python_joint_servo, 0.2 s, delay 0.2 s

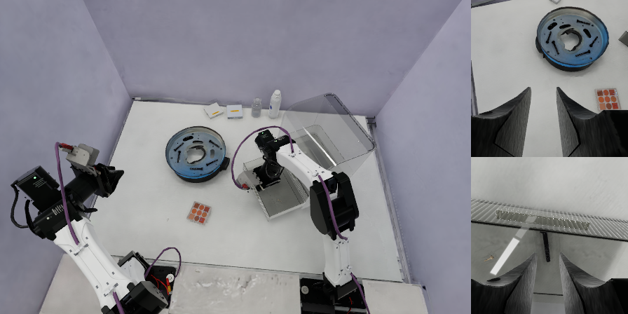R joints 31 123 98 -65 -20 -97, 349 -78 43, -16 28 -95, 80 59 4, 25. L joints 49 52 60 -48 62 34, 240 369 287, 91 -29 -30, -30 -95 2, 28. Camera -83 4 943, 52 4 -86, 8 -100 1
right.servo_j([0.542, 2.149, 1.709, -1.129, -0.343, -1.693])
right.gripper.move(0.025)
left.servo_j([0.858, 0.906, 1.052, -0.830, 1.090, 0.599])
left.gripper.move(0.028)

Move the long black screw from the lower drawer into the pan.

right.servo_j([0.542, 2.139, 1.698, -1.120, -0.346, -1.700])
right.gripper.move(0.024)
left.gripper.move(0.029)
